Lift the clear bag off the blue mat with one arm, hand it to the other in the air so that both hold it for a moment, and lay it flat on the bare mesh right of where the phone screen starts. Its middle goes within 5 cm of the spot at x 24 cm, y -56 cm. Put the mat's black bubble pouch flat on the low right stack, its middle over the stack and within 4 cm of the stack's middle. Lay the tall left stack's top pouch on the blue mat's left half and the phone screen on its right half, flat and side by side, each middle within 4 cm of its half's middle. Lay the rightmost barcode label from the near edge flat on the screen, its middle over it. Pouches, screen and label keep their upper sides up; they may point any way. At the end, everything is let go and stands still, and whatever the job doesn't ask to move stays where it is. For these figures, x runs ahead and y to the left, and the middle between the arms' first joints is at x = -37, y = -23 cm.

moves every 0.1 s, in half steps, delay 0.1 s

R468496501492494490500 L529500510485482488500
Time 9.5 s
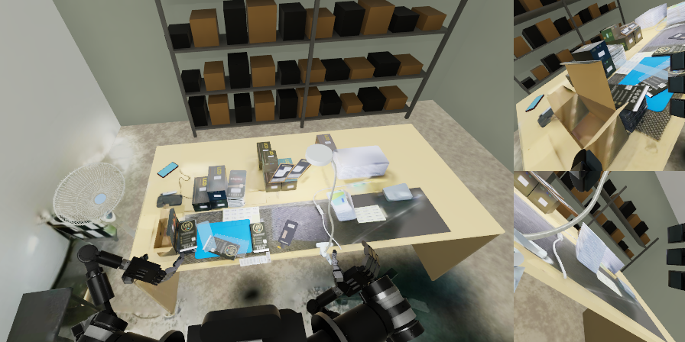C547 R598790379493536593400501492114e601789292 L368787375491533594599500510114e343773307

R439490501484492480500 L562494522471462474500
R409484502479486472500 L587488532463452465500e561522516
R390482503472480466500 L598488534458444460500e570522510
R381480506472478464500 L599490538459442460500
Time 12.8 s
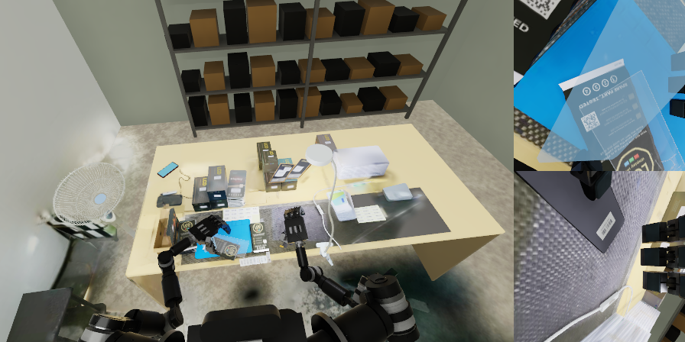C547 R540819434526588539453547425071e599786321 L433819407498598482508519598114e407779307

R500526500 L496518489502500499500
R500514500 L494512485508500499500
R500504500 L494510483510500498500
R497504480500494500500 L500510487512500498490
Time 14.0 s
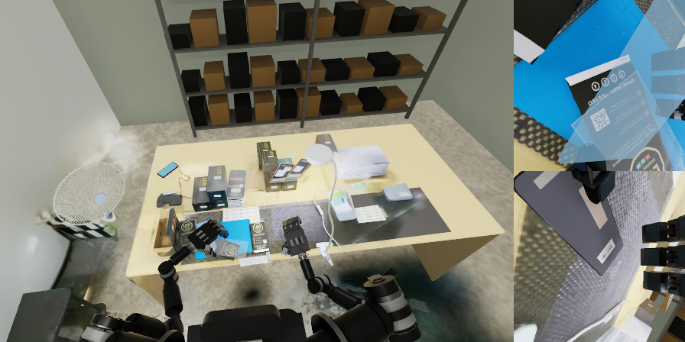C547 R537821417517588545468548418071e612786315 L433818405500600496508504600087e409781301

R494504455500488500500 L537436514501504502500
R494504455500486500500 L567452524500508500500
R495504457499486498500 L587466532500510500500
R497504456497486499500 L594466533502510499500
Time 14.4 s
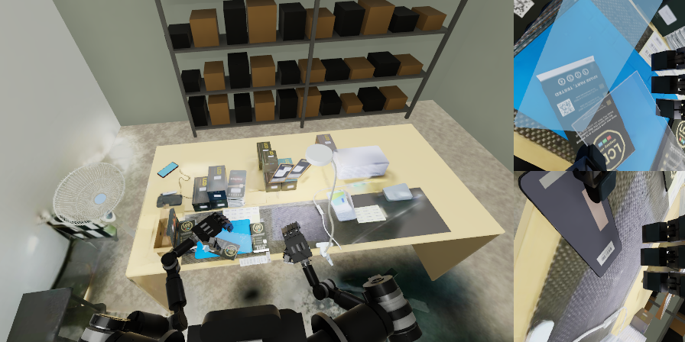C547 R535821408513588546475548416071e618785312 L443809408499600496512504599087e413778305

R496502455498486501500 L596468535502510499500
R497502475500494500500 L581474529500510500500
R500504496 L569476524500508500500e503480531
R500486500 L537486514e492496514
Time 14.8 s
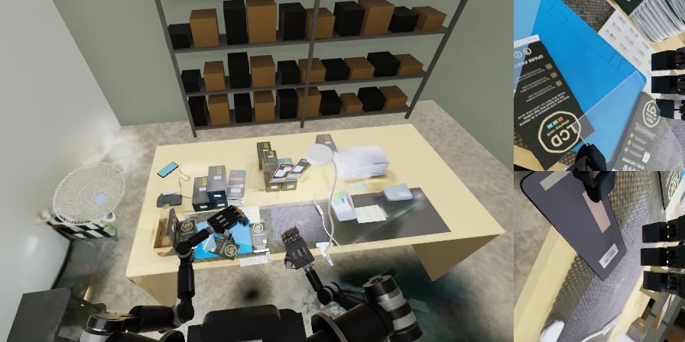C547 R534821402509588547481547414071e623783311 L462803415499600496519505598087e419771312

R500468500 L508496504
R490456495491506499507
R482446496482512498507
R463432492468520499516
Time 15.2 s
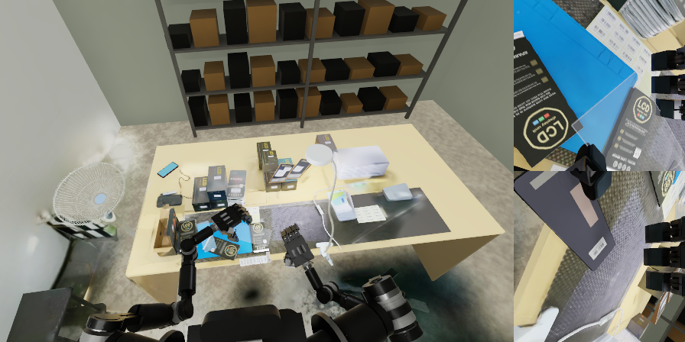C547 R534814401514589543478545413077e622784308 L466801416499600496521504598087e418771313

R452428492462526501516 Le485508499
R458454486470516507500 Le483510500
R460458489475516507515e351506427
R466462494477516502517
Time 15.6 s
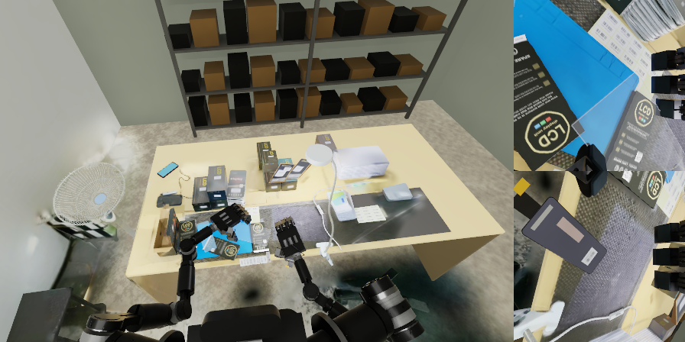C547 R526802400520596520465526410099e599788294 L464802416498600496520504598087e416772313

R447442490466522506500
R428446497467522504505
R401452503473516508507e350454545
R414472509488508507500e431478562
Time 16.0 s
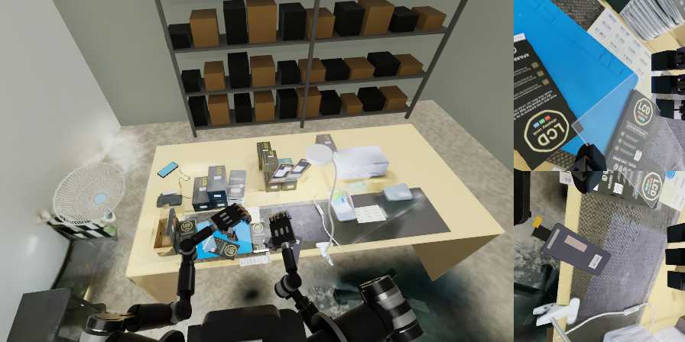C547 R515792400522597497452509413114e565783287 L465802416499600496520504598087e416772313

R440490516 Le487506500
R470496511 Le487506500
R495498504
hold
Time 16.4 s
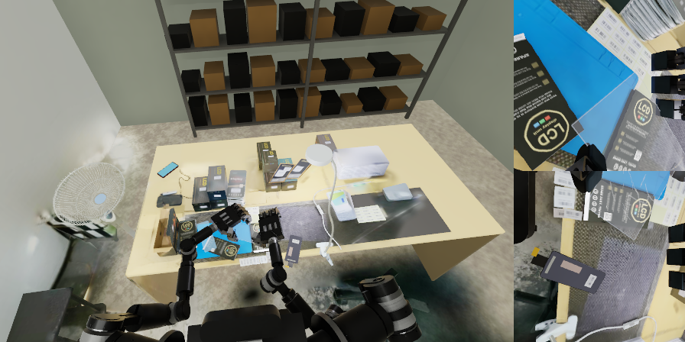C547 R505790402520598493450504414114e556780295 L465801416499600496520504598087e415772313

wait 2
R526498495
R551500488
R573510490504500500500
R588524491510498498500e605540489
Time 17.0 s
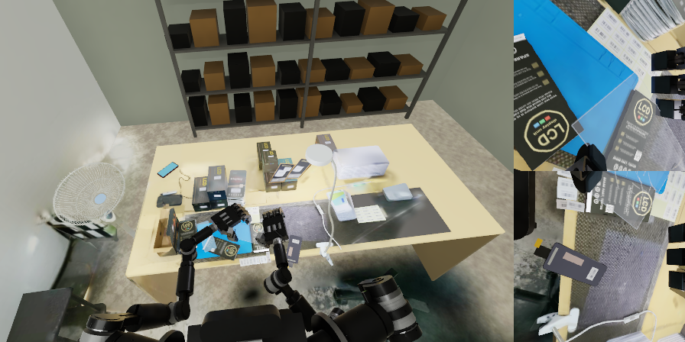C547 R514790401520598495450506414114e565783292 L465801416499600496520504598087e414772313

R589544503522498496484e643542500
R583562516531498493484
R577568523534498489491
R578566526536500489487
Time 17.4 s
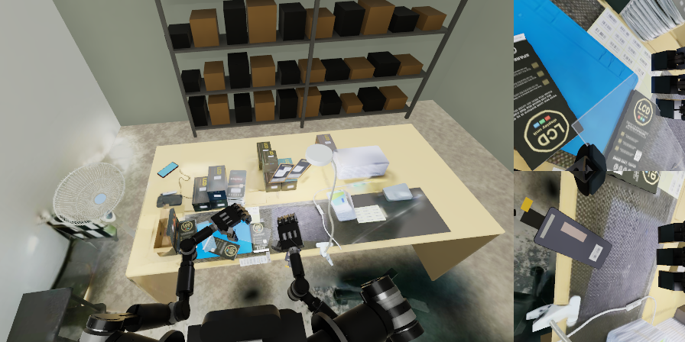C547 R528800402519598511451519415092e589788292 L465801416499600496520504598087e414773313

R576564527536500489491
R571560525534500489489
R551550517524500491500
R532540512517500494500
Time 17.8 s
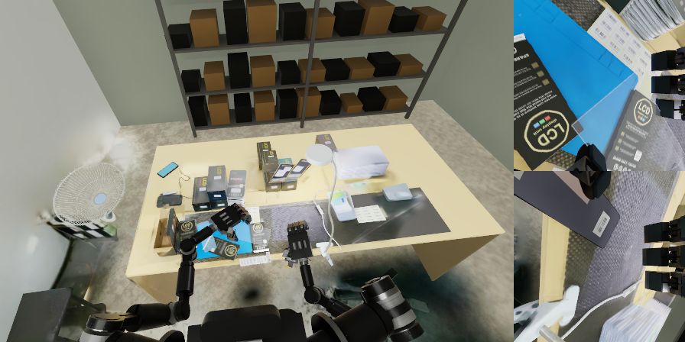C547 R543814407524591534452541423075e609788301 L465801416499600496520504598087e414773313

R515530505509500497500
R505524502
R501522502
R498524501
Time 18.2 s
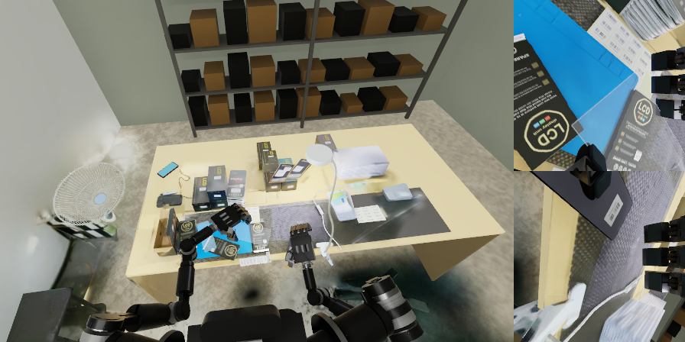C547 R546820408526588540453547426075e610788304 L465801416499600496520504598087e414773313

R500514500
R501504497
R485504495500486500500
R471504490498472501500
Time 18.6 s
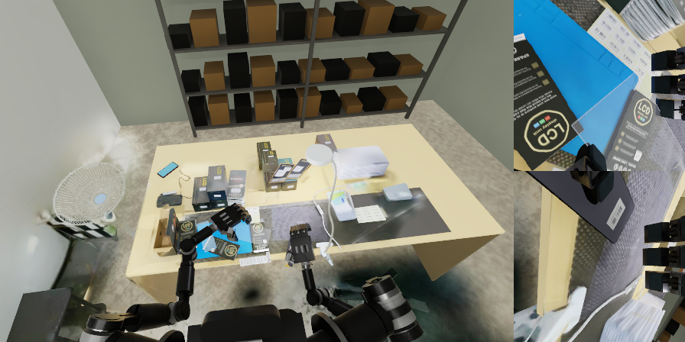C547 R544821408523588542456548424074e611787305 L465801416499600496520504598087e414773313

R470502488499470498500
R470504488499470498500
R469504490500470500500
R469502490500470500500
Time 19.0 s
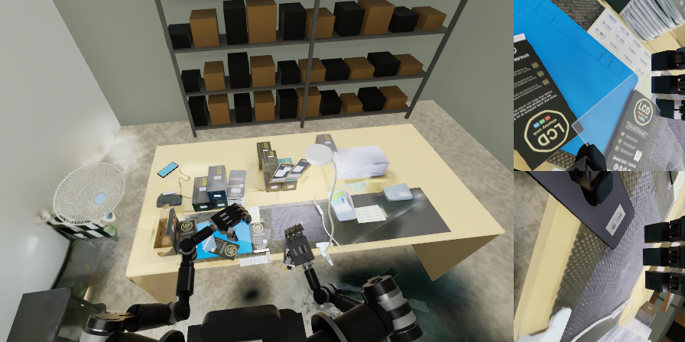C547 R538821406514588545472548417074e618785309 L465801416499600496520504598087e414773313

R485502495499482498500
hold
R502484499
R499468498
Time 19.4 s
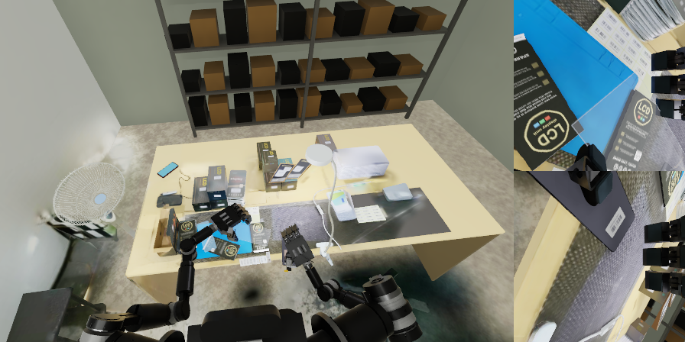C547 R535821405510588546481547414075e623783312 L465801416499600496520504598087e414773313

R490456495491508499500
R480446492483514500500
R460434483468520501519
R451432482462526501519
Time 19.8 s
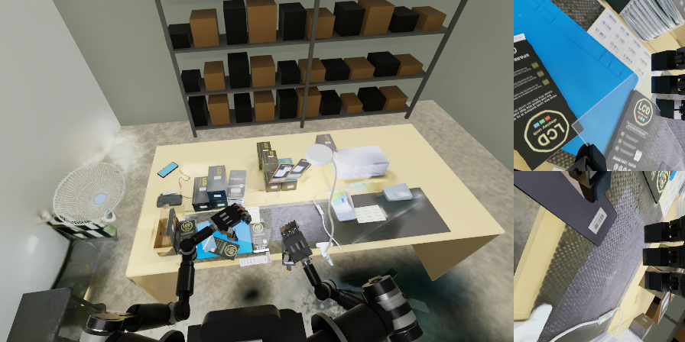C547 R533811404516591537475541412082e619784307 L465801416499600496520504598087e414773313

R459456481470516507500
R457460482473516508514
R465462487477516500517
R444442482466522506500
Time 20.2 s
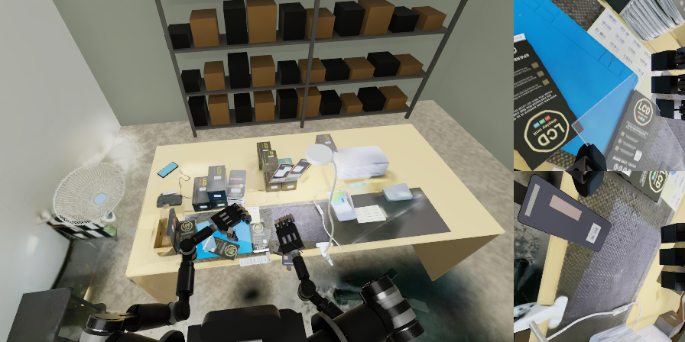C547 R525800401522596515462523410107e592788292 L465801416499600496520504598087e414773313

R426444491467522504505
R403452498474516510507e351452534
R417476507488506507500e429476550
R438490517
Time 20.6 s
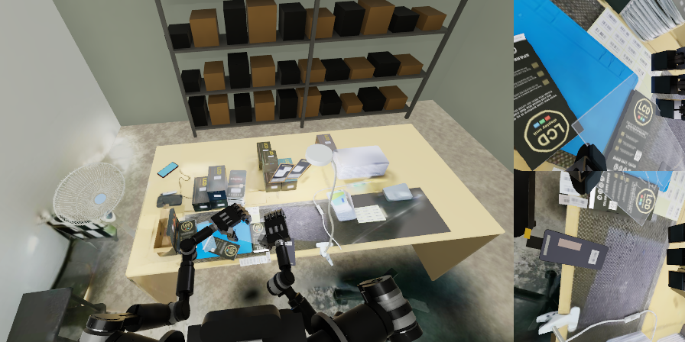C547 R510790401520598495451506413114e560781291 L465801416499600496520504598087e414773313

R470496511
R493498503
hold
hold
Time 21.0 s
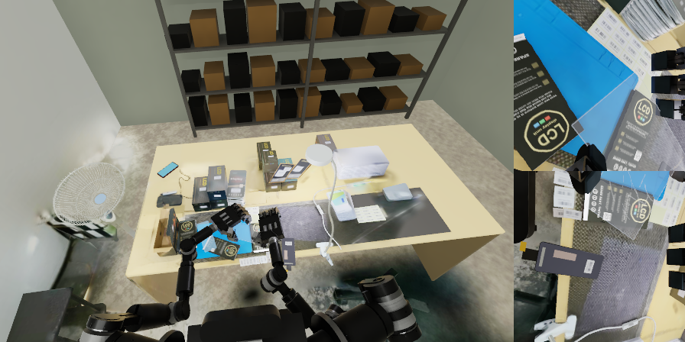C547 R505790402520598493450504413114e556780295 L465801416499600496520504598087e414773313

hold
R489524500
R479548501
R487552500
R498550501e532516522
R502536506e529514526
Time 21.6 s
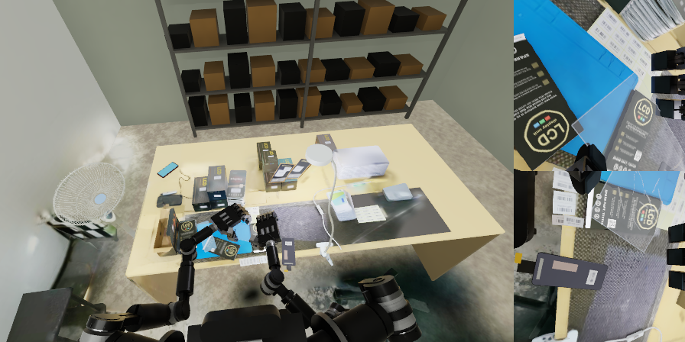C547 R501799402519598493450504413114e559781297 L465801416499600496520504598087e414773313

R504522511
R505508513
R505502513
R503500507500500500492
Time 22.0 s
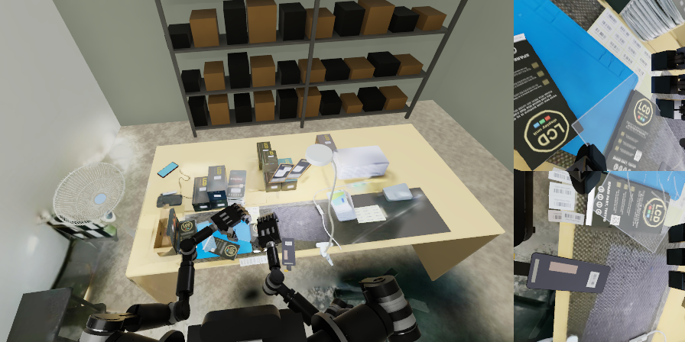C547 R502803404520598493450504413114e562783300 L465801416499600496520504598087e414773313

R501500502500500500492
R500500500500500500495
R501500502500500500492
R501500502500500500494e509504512
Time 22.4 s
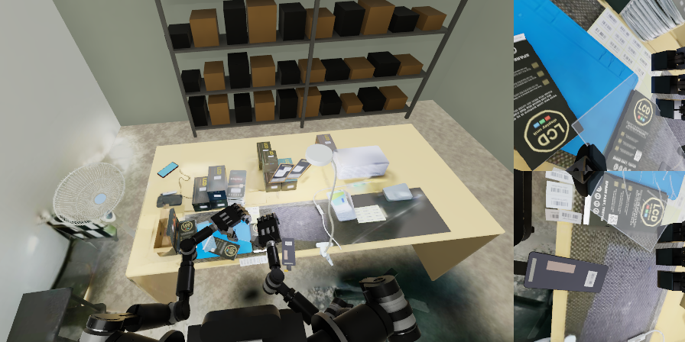C547 R502803405520598493450504413099e562783301 L465801416499600496520504598087e414773313

R500500500500500500493e509504512
R500502500500500500494
R501500502500500500493
hold
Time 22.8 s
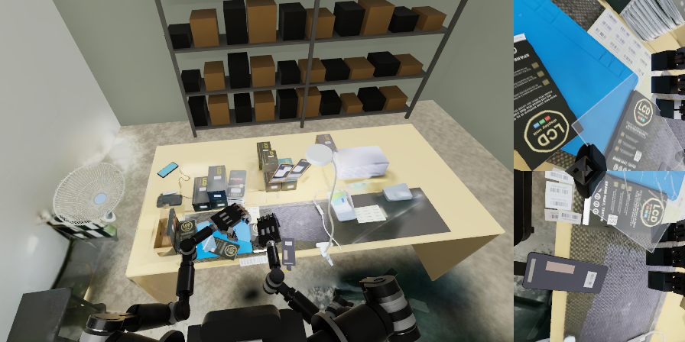C547 R502803405520598493450504413084e563783302 L465801416499600496520504598087e414773313

hold
hold
hold
hold
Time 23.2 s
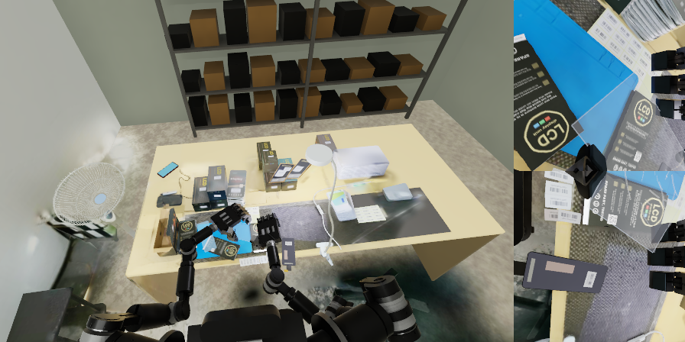C547 R502803405520598493450504413084e563783303 L465801416499600496520504598087e414773313

hold
L499500496500500500523
L497500493500500500523
L490488497500500500512
L484476502500500500505
L459472498501500504500
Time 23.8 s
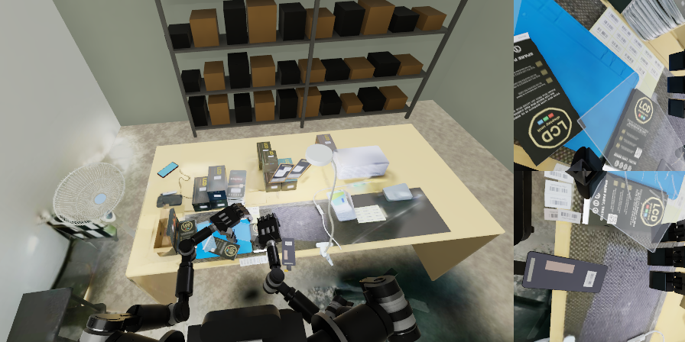C547 R502803405520598493450504413084e563783303 L464800415499600496520504598114e413774312

L440474493
R530504506500510500500 L423500482503500509500
R561508514500522500500 L414524470504500511500
R587512521501532497500 L410532465504500511500
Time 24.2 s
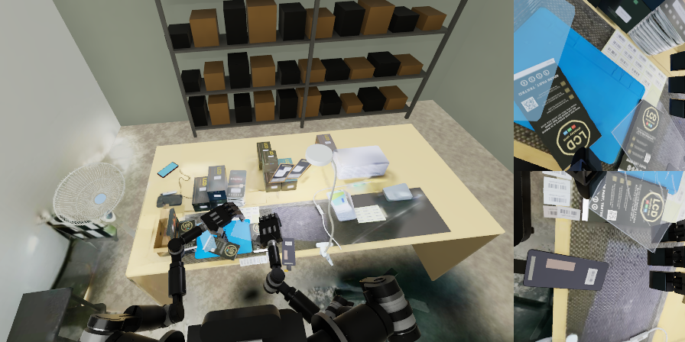C547 R506803406519598492446504416084e564783303 L450797412494600498520503598114e407777311

R600514523501536497500 L412532464504502511500
R609514523499540498500 L422528467503502509500
R612514525500540500500e514502525 L429524471501500508500
R607518524500536500500e519504527 L462514484
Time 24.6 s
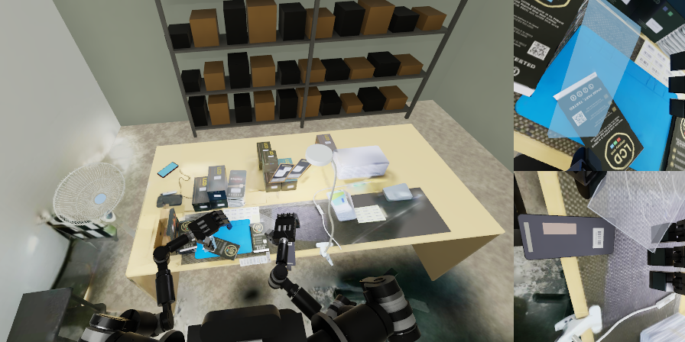C547 R528807411517598487425504434084e566784305 L433803405487599500521503598114e397782306

R603520526499534498500 L490504497
R591528526499528498500
R580532526500522500500
R571538525500516500500
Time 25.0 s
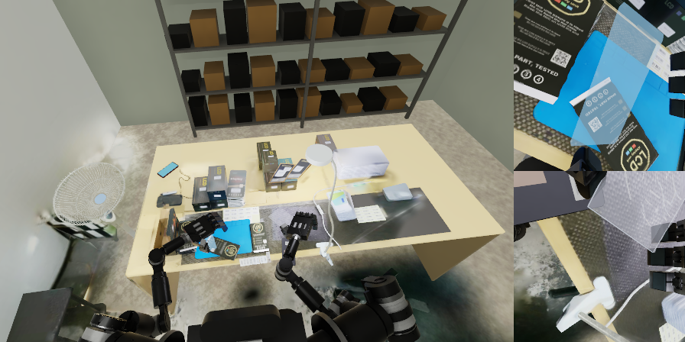C547 R549812416514598483412504453084e570784310 L428805404485599500520503598114e395783304

R565540525500512500500
R554540520500510500500
R544538516499508498500
R520528508499502498511
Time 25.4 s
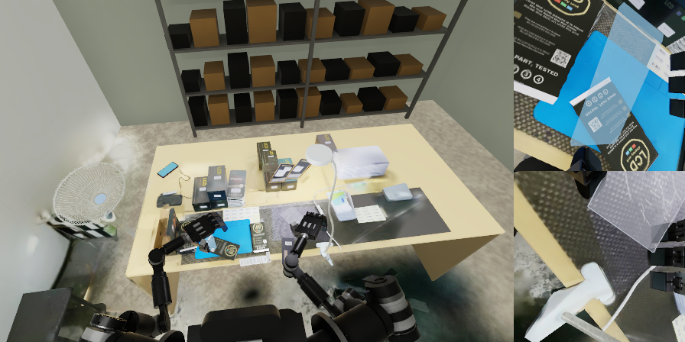C547 R562820421512598482408504462084e574785314 L428805404485599500520503598114e395783304

R499518498500500500511
R491510493500500500522
R488502492500500500520
R492500495500500500506
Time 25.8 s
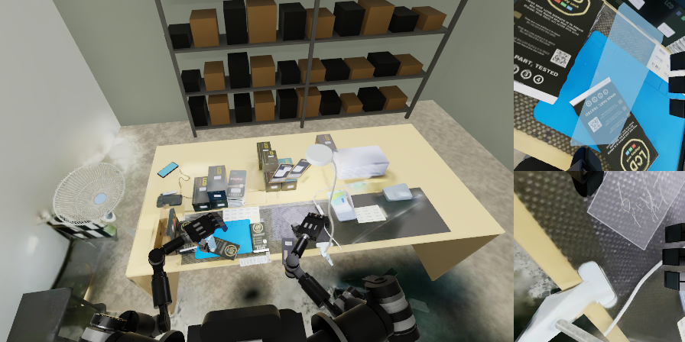C547 R563823422512598483407505463111e575785314 L428805404485599500520503598114e395783304

hold
hold
hold
R490478497502498499500 L503530501
R481456494504494499500 L505562502
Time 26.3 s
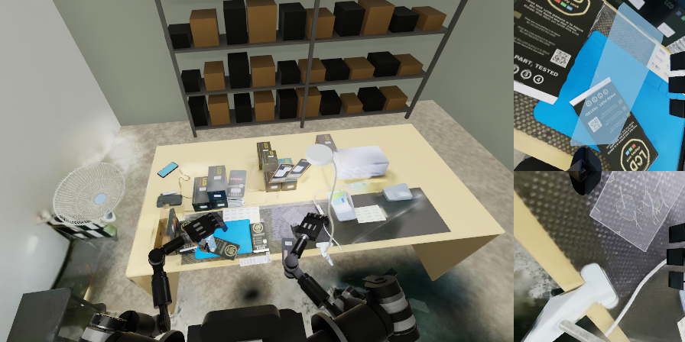C547 R562823421512598483407505463114e575785314 L428805404486599500520503598114e395783304

R443458479513480495500 L505572502500500500494
R410468465522466492500 L505572502500500500494
R394472456526458488500 L504552500
R389470454527454486500 L502536499
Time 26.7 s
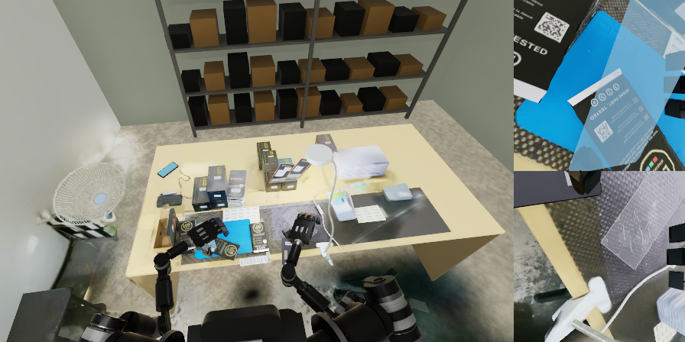C547 R547814416518598497416514448114e578787308 L429820405485599500520503598109e396784303

R404474436530446484493 L504522500502500499492
R420478417536440482493 L507512502506500498492
R472494395540438481486 L508506504506500498485
R514506377541436483484 L507504502504500499483
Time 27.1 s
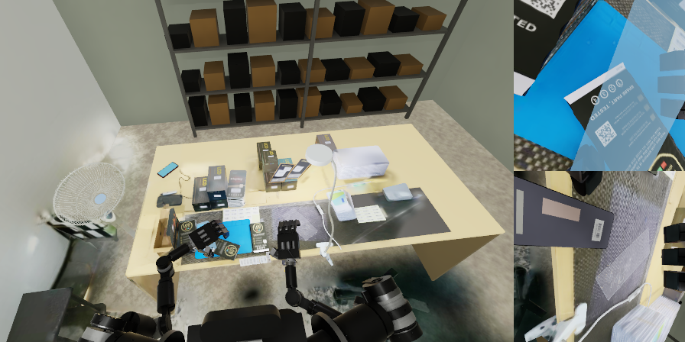C547 R527809400522593531447538424099e595789302 L431823406486599504521499598091e396784302

R527524383537442484489
R528536398536446482486
R517548432527460488495 L509476501
R511558462519474493493e507498491 L518452502
